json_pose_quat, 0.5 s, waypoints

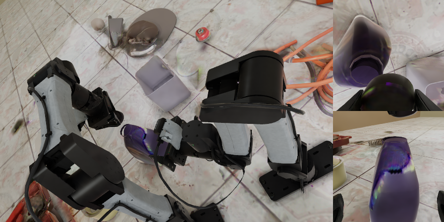R 218 117 137, 66 75 -6, 75 -66 1, 94. L 319 194 225, 20 0 -98, 98 -2 20, 48. Camera -225 -83 708, 67 18 -72, -29 -83 -48
{"right": {"position": [0.218, 0.117, 0.137], "rotation": [0.280, -0.661, -0.301, -0.628], "gripper": 0.094}, "left": {"position": [0.319, 0.194, 0.225], "rotation": [0.071, 0.712, 0.695, 0.071], "gripper": 0.048}}

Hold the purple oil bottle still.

{"right": {"position": [0.229, 0.117, 0.144], "rotation": [0.279, -0.656, -0.287, -0.640], "gripper": 0.095}, "left": {"position": [0.303, 0.195, 0.209], "rotation": [0.034, 0.713, 0.700, 0.041], "gripper": 0.020}}
